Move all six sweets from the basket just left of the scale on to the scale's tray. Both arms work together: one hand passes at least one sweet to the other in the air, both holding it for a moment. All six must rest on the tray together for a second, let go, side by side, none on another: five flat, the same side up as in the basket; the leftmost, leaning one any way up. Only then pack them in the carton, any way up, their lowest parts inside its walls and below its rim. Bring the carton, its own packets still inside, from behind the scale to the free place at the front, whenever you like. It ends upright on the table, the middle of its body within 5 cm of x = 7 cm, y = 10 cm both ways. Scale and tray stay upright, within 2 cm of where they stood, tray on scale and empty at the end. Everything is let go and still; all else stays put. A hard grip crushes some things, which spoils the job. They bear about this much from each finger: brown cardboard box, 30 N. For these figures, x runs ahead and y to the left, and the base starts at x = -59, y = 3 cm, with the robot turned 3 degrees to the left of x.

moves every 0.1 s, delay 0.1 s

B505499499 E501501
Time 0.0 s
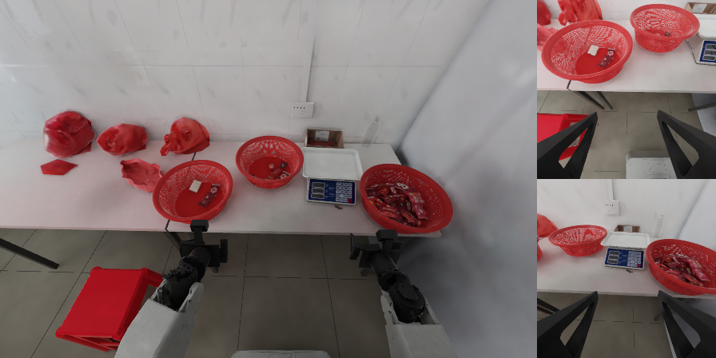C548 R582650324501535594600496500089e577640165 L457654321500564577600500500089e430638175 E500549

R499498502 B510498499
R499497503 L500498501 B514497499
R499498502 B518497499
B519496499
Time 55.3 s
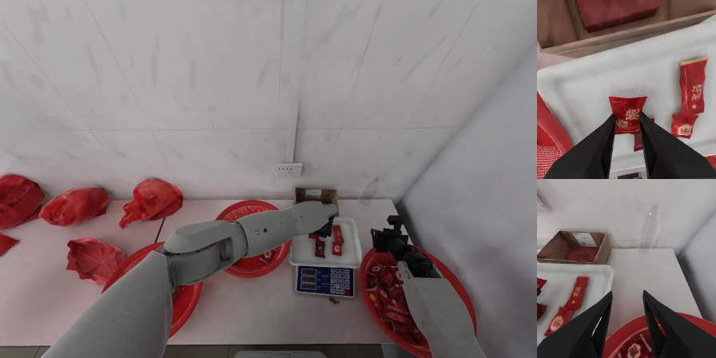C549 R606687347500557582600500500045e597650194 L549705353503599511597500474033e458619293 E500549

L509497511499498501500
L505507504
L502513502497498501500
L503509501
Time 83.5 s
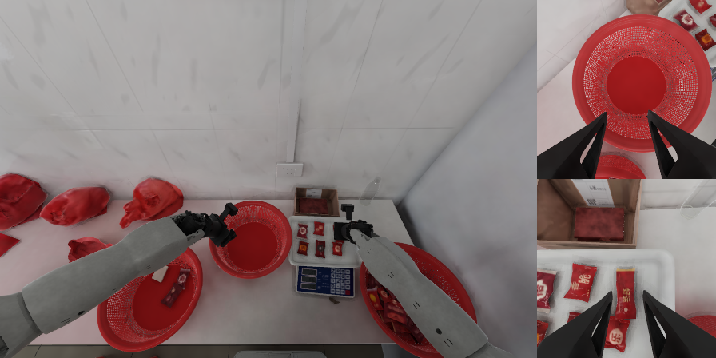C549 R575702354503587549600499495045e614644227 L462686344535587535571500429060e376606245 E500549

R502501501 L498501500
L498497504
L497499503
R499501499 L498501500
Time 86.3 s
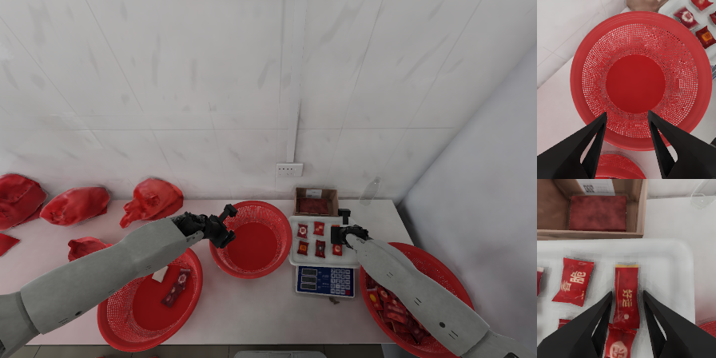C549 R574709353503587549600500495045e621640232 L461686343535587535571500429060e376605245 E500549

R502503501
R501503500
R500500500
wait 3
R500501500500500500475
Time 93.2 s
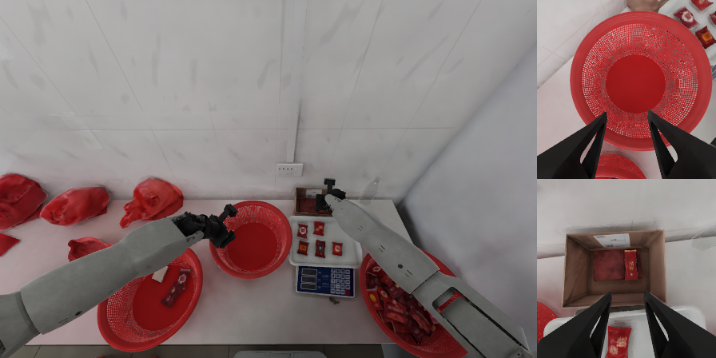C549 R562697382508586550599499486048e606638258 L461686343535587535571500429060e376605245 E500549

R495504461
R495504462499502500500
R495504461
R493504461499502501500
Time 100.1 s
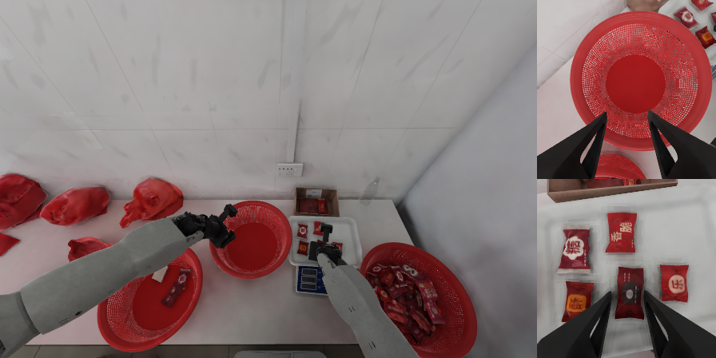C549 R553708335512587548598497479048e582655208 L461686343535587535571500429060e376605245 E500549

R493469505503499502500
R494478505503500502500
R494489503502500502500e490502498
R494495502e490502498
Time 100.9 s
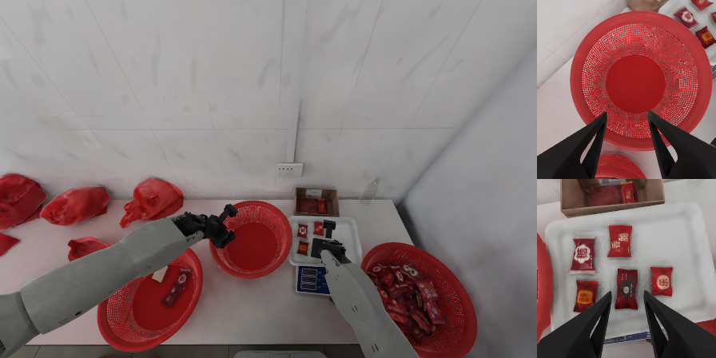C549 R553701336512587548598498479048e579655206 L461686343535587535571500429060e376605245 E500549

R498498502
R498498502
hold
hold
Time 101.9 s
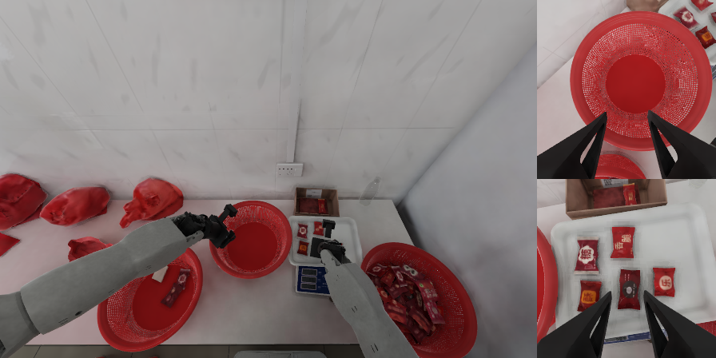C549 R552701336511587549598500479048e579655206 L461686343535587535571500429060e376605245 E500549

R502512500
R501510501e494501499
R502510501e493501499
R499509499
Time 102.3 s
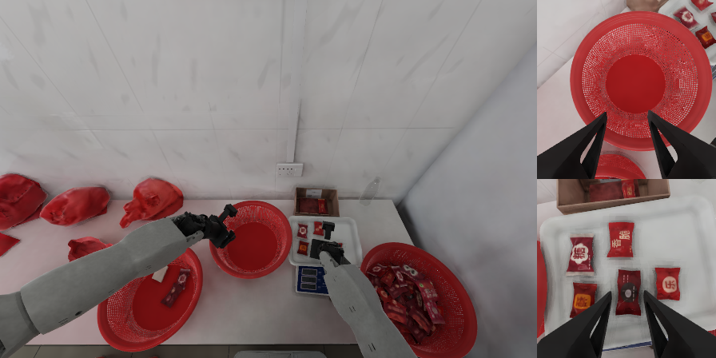C549 R553705337511586549598500479048e578655206 L461686343535587535571500429060e376605245 E500549

R499508499
R501509499
R501510499
R501507499
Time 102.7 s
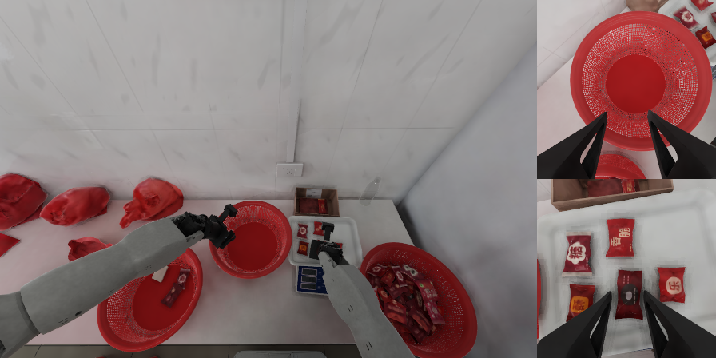C549 R553707337511587549598500478048e577655206 L461686343535587535571500429060e376605245 E500549

R501505499
R501504500
R501504500499500500475e495501499
R501504499499500500475e495501499
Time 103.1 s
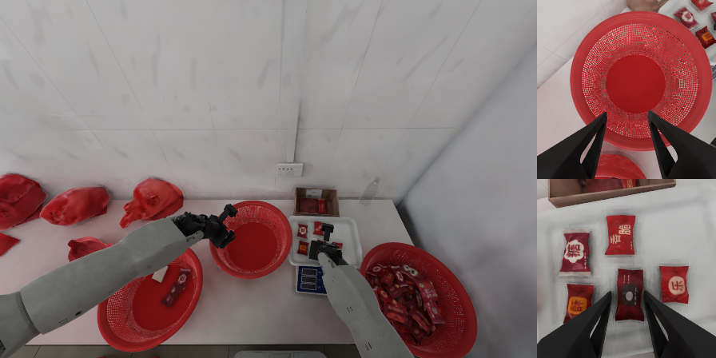C549 R553708337511587549598500478042e577655206 L461686343535587535571500429060e376605245 E500549

R500503499500500500487
R499503499500500500495
R501503499
R500502499
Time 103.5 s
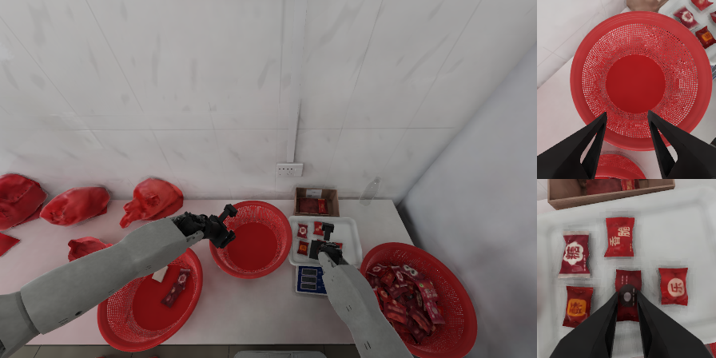C549 R553708337511587549598500478027e576655207 L461686343535587535571500429060e376605245 E500549

R501502500500500500506
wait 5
R500492502
R500482504
R500477513
R499474524501499501500
R499481535
R501489541501498501500
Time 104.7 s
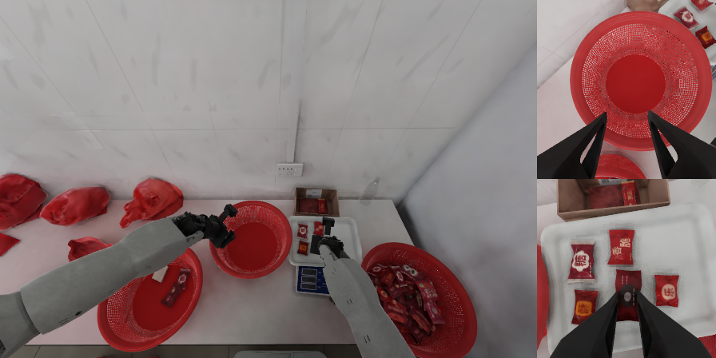C549 R554702341511587548598499479026e575655211 L461686343535587535571500429060e376605245 E500549

R502496541
R502496539501498500500
R502496539501497500500
R503495540501497500500
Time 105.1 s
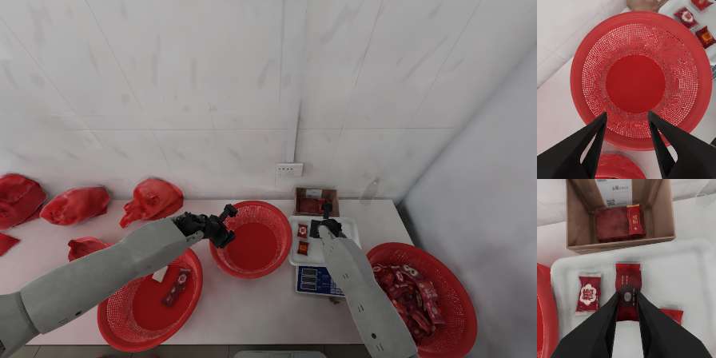C549 R554701356509587548598500481026e574655225 L461686343535587535571500429060e376605245 E500549

R505495540
R504495540501498499500
R502496540501497500500
R503496540
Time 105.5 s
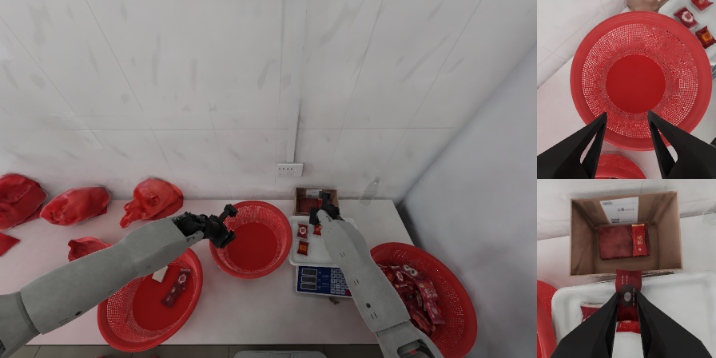C549 R555701371507587548599500485026e576652239 L461686343535587535571500429060e376605245 E500549

R506495540501498499500
R504494540e515483542
R504494541501498499500e516481543
R509493543501498499500
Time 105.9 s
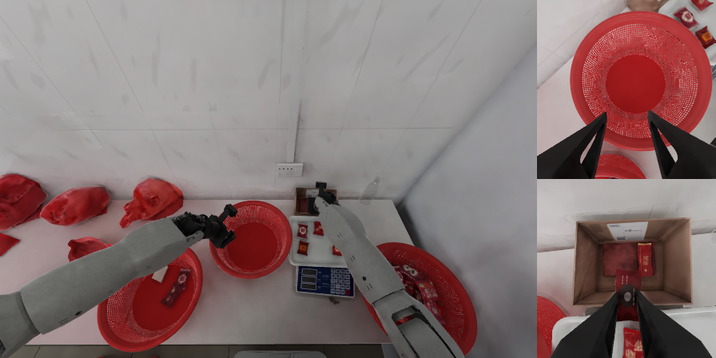C549 R554702384505588548599500489026e579647254 L461686343535587535571500429060e376605245 E500549

R511498541502499499500
R506505536502498499500
R501516522
R502521512e502489518
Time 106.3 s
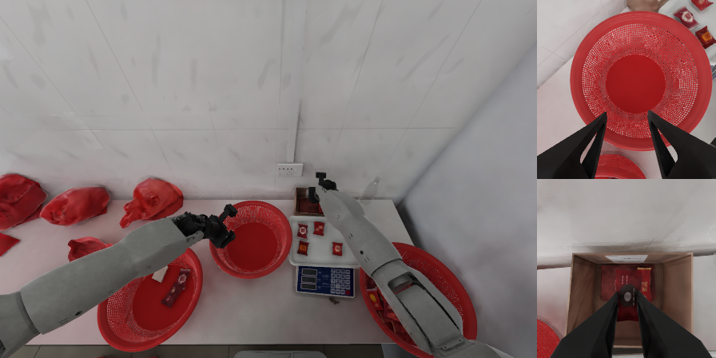C549 R557703399504587549600500492026e581639268 L461686343535587535571500429060e376605245 E500549

R500516504e504494510
R500514502
R503511504
R501512503
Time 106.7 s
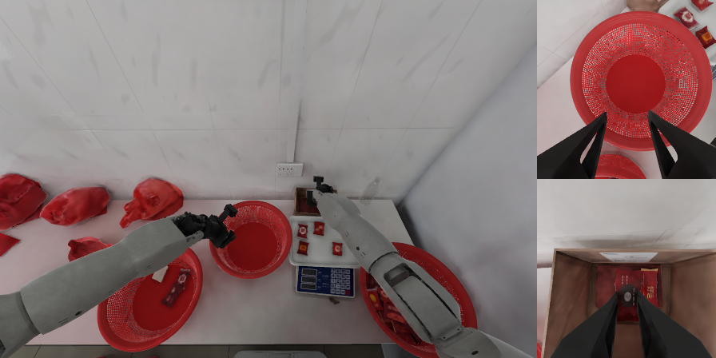C549 R556711399505587548600499493026e581637271 L461686343535587535571500429060e376605245 E500549

R499509502
R498507502
R496506502
R496505503
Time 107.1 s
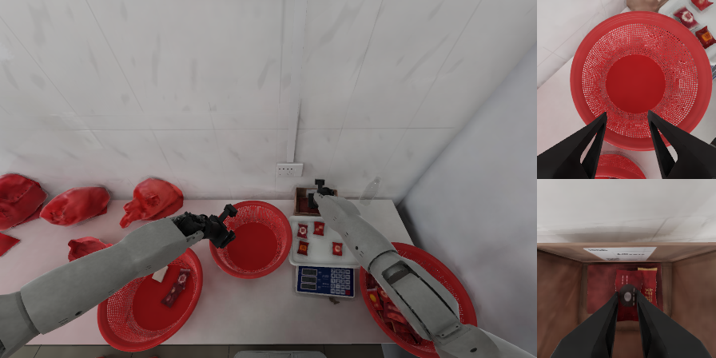C549 R559717399505587548600499491026e580637272 L461686343535587535571500429060e376605245 E500549

R496505503
R497504503
R497503503e501497505
R497501503500500501526e502497504
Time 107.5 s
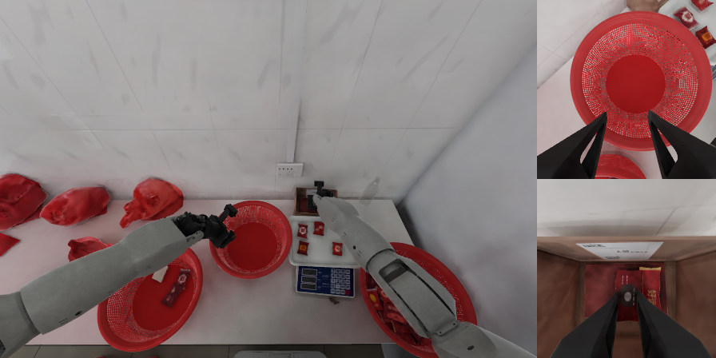C549 R558720399505587548600499492026e579636273 L461686343535587535571500429060e376605245 E500549

R499498503500500501526
R500496504501500500516
R500497503
R500498502
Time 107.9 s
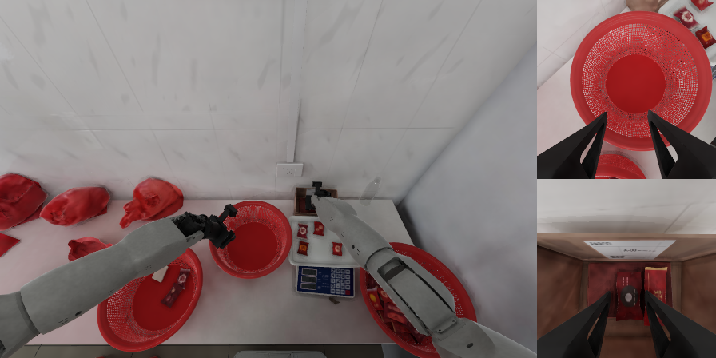C549 R557720399505588548600499493051e579635274 L461686343535587535571500429060e376605245 E500549

R500498502
R500498502
R501499501
hold
hold
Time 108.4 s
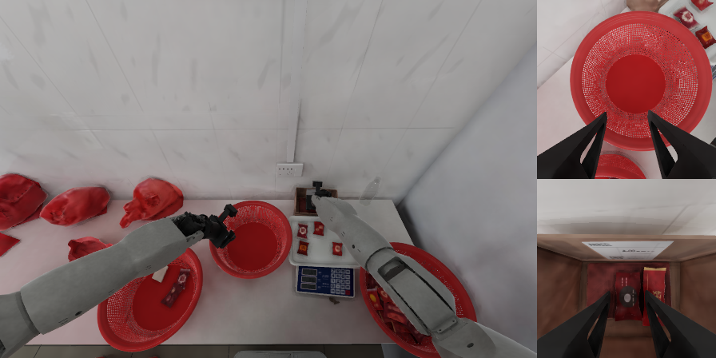C549 R557720400505587548600499492051e579635274 L461686343535587535571500429060e376605245 E500549

hold
hold
R499492498500501500500
R499484496
R498475494500502501500
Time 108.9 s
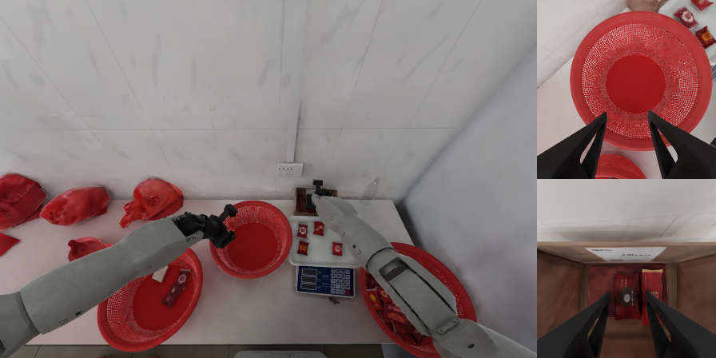C549 R557716400506587549600499491051e580636273 L461686343535587535571500429061e376605245 E500549

R500473491
R500476485499502500500
R500476482499502500500
R497481476500502501500e513512477
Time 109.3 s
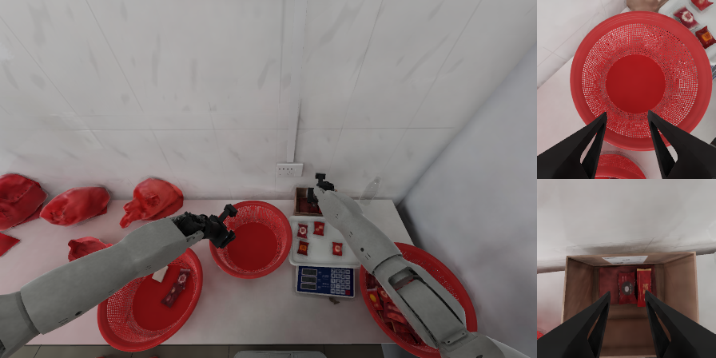C549 R557703398507586550599499488051e583639268 L461686343535587535571500429061e376605245 E500549

R496487470500502501500e513513474
R499497465499502500500
R497504462498502500500
R496506461499502501500
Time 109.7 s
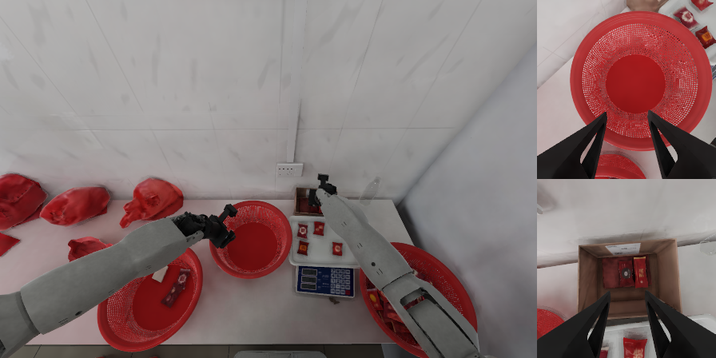C549 R556697388509586550599499484051e587643258 L461686343535587535571500429061e376605245 E500549

R495506461499502501500
R497506461
R497505464499502500500
R499505476
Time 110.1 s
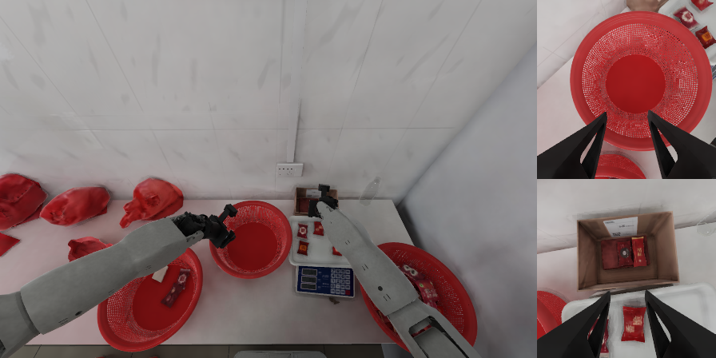C549 R555697374510586549598499481051e588648246 L461686343535587535571500429061e376605245 E500549

R498505480
R498503481
R499501482500501501500
R500502485
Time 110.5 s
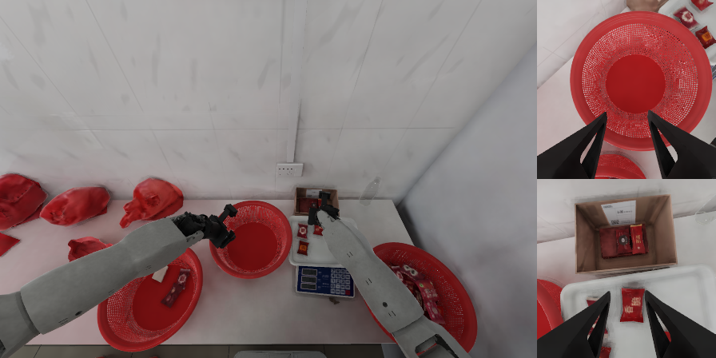C549 R554697366510587549598500481051e588650239 L461686343535587535571500429061e376605245 E500549

R500506488
R499506491499501500500
R500506493
R499506493
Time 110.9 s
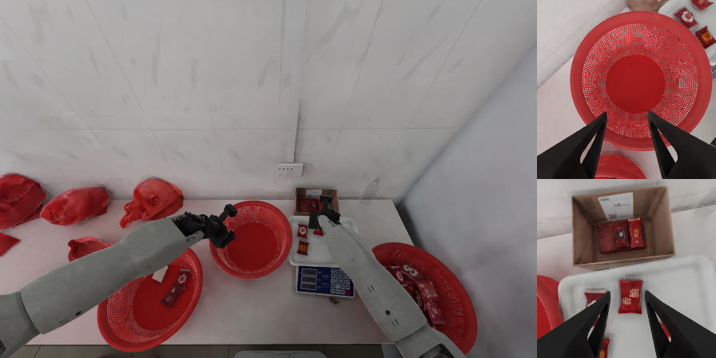C549 R554698363511587548598499480051e588651236 L461686343535587535571500429061e376605245 E500549

R499508492
R499508492
R500507493
R500505496
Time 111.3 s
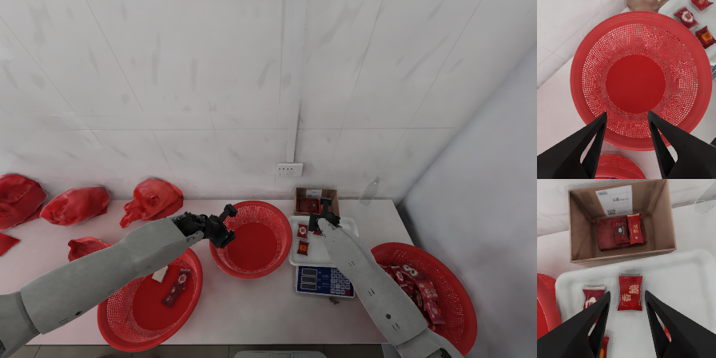C549 R554700360511587548598500479051e588652234 L461686343535587535571500429061e376605245 E500549

R500503498e495503496
R499502499e495502497
R499503497
R498503498
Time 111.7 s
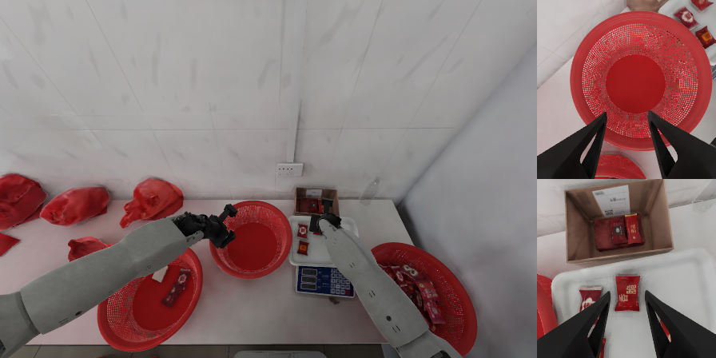C549 R555700360511587549598500478051e588652233 L461686343535587535571500429061e376605245 E500549

R499502499
R500502499
R500502499
hold
hold
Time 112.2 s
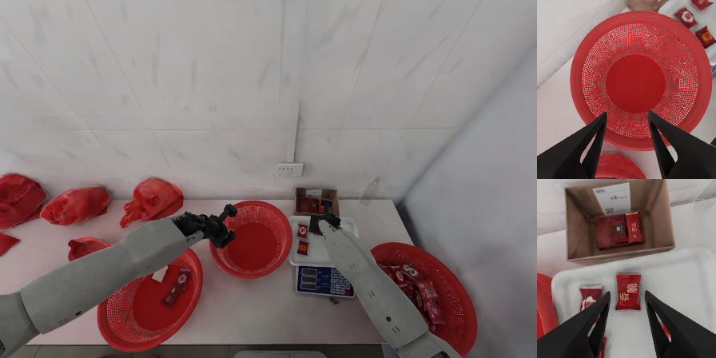C549 R554701360511587548598500478051e588652232 L461686343535587535571500429061e376605245 E500549

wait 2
R501506499501501500500
R501511498
R501513498
R501513498
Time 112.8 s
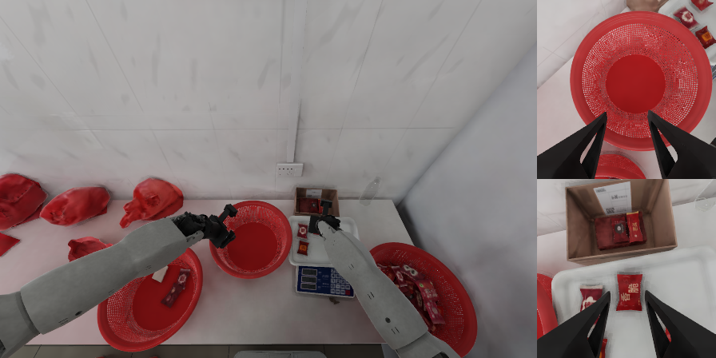C549 R554702359510586549598501478051e588652232 L461686343535587535571500429061e376605245 E500549

R502510500
R503507501
R502507501e493503498
R501507501e492503498
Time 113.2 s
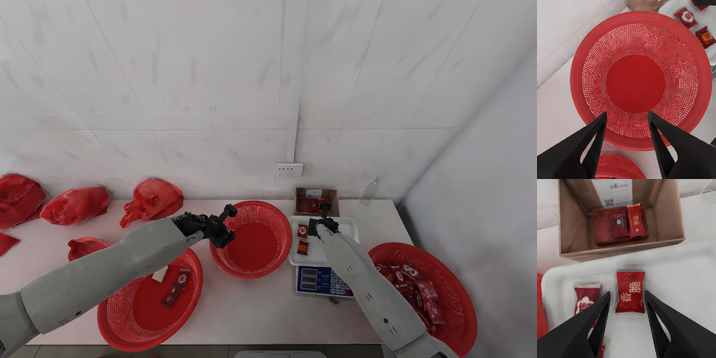C549 R554706359511587549598500478051e588652232 L461686343535587535571500429061e376605245 E500549

R500508499
R498506499
R501505500
R501503500500500499475
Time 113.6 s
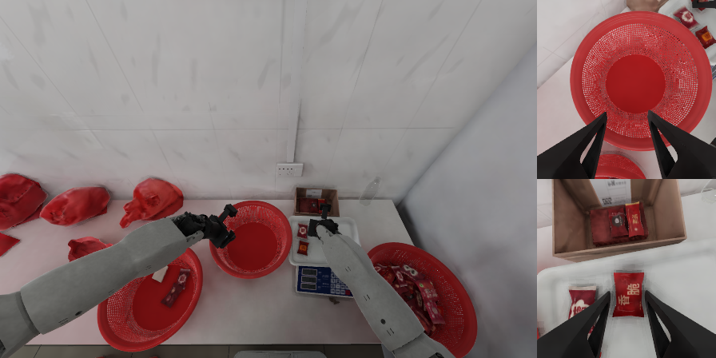C549 R554707359511587549597500478051e586653231 L461686343535587535571500429061e376605245 E500549

R500502500500500499475
R500501501500500499487
R500501501500500500495
hold
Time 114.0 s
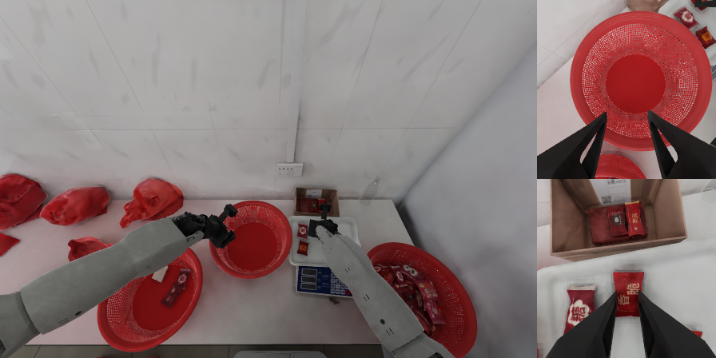C549 R554708359511587549598500478030e586653231 L461686343535587535571500429061e376605245 E500549

hold
hold
R501501500500500500507
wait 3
R500492502
R500482504
R498477515500499500500
R494474526501498501500
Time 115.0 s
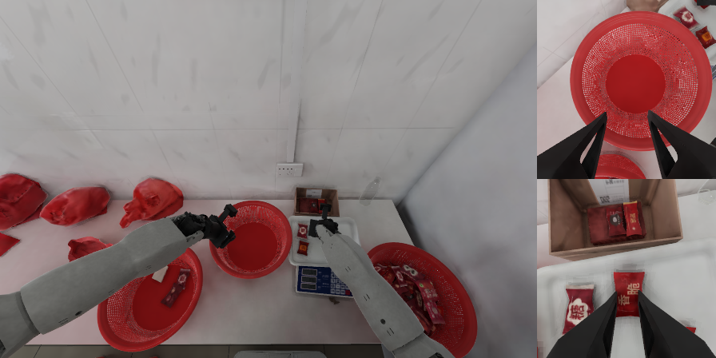C549 R555706359512587548598498478029e586652232 L461686343535587535571500429061e376605245 E500549

R493480536502497501500
R494488541502497500500
R496495541501497500500e492491536
R496496539500496500500
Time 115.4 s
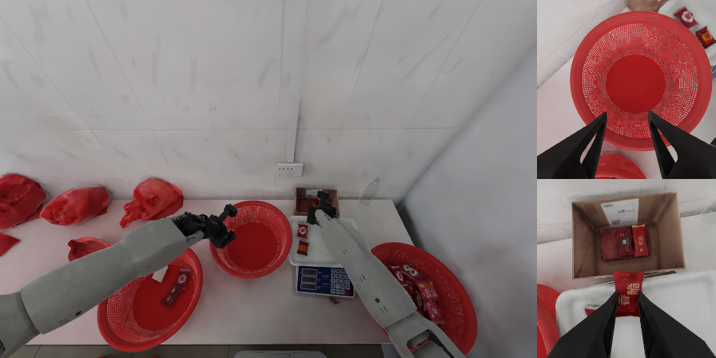C549 R553701371510587549598499482029e584650243 L461686343535587535571500429061e376605245 E500549

R493495539501496500500
R495493541501497500500
R496493541501497500500
R495493541501497500500
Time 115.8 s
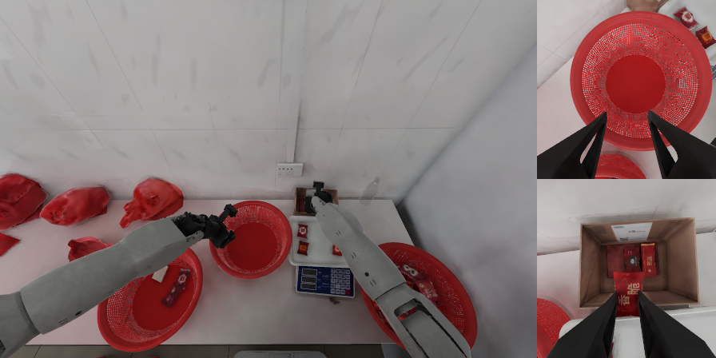C549 R551702385507587548599500487029e582645257 L461686343535587535571500429061e376605245 E500549

R495499538501497500500
R495504536501497500500e498479537
R497514525e499483528
R502518516
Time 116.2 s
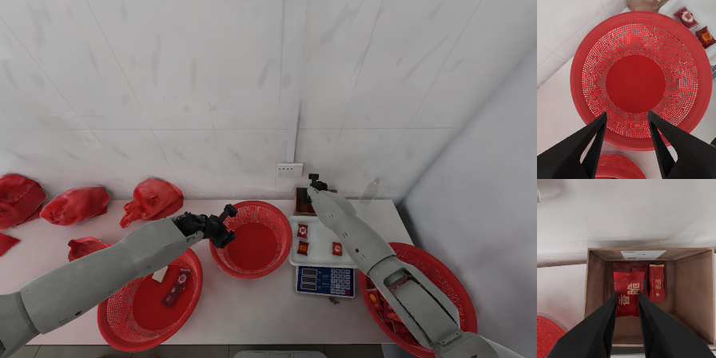C549 R548705398504587548600499492029e580638270 L461686343535587535571500429061e376605245 E500549

R504510509
R502513502
R498516500
R499516500
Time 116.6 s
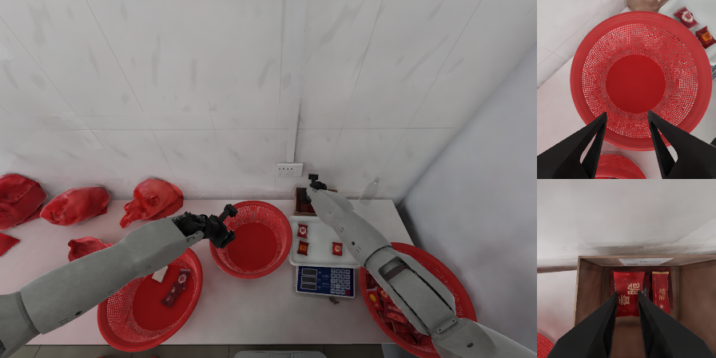C549 R550711401505587549600500491029e579635274 L461686343535587535571500429061e376605245 E500549

R498511501
R497505504
R496503505
R496503504
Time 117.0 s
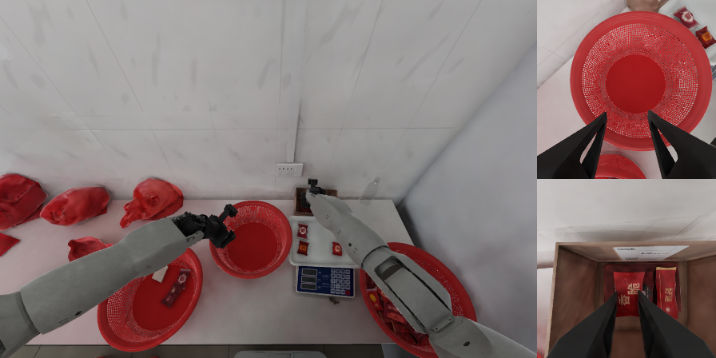C549 R551717400505588548600499491029e577635275 L461686343535587535571500429061e376605245 E500549

R496504502
R497505502
R498504503
R498501503501499500521
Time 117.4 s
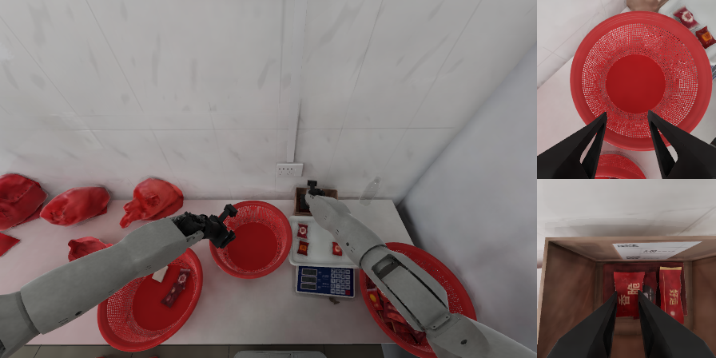C549 R550719400505588548600500491029e576635276 L461686343535587535571500429061e376605245 E500549

R498498503501499500521
R498498502501500500513
R498498502
R499498502
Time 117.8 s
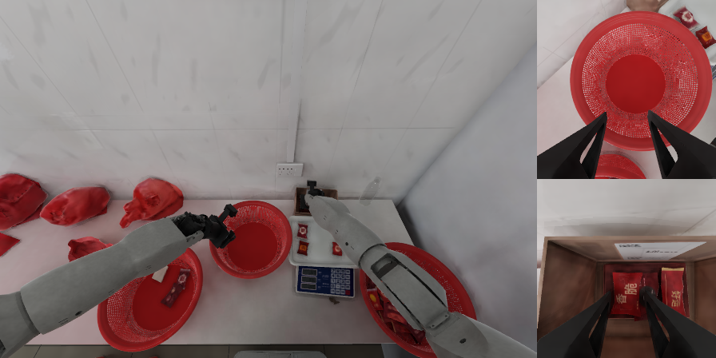C549 R550720400504587548600500492049e575634276 L461686343535587535571500429061e376605245 E500549

R499499501
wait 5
R499491498
R498481496500501500500
R496471494
R499470491500502500500
